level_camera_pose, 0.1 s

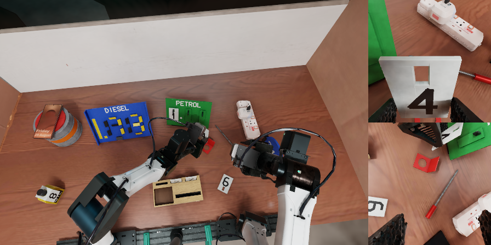R 185 647 204, -42 75 50, 24 -44 86, 64. L 60 766 312, 65 49 57, 73 -21 -65, 43. Camera 878, -2 89 45, 100 2 0
R546662301458575550524456586064 L515691328565549557573479435043

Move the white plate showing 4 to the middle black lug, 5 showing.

R538659300438567540519463591065 L515687318582541541552478418032
